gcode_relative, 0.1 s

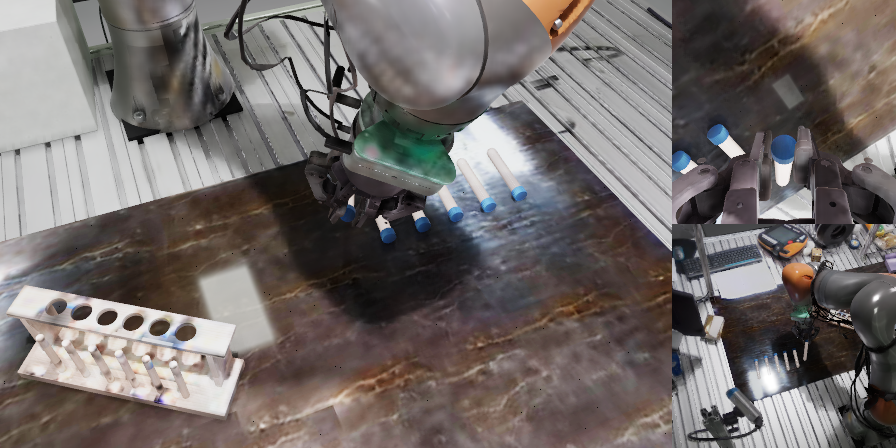R 433 123 81, -35 -11 -93, -51 -81 29, 18. Camera 866 -88 607, -60 27 -75, 41 91 0

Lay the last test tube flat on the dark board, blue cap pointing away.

G91 G1 X0.0 Y0.8 Z-5.1 A2.7 B1.1 C2.7 S0.2
